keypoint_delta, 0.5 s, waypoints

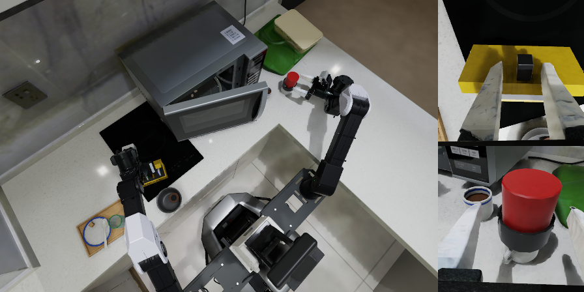R 378 828 625, -87 3 50, 50 1 87, 81. L -303 814 212, -18 85 50, 94 -1 35, 35. Camera 926, 0 94 34, 100 0 0

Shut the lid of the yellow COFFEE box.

R511494494499499496503496503 L499506504493501498503501501
